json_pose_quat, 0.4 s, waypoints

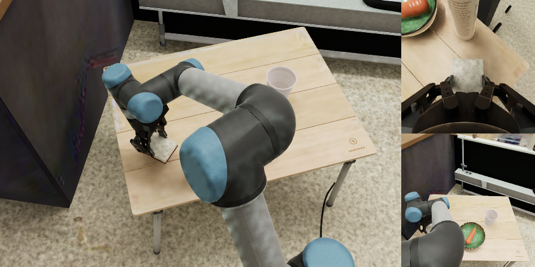R 524 262 67, -26 -23 -94, -66 76 0, 61. Camera -150 356 1171, 51 -18 -84, -33 -94 0
{"arm": {"position": [0.524, 0.262, 0.067], "rotation": [0.165, 0.344, -0.922, 0.061], "gripper": 0.061}}

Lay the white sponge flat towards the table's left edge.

{"arm": {"position": [0.489, 0.313, 0.060], "rotation": [0.163, 0.369, -0.913, 0.066], "gripper": 0.021}}
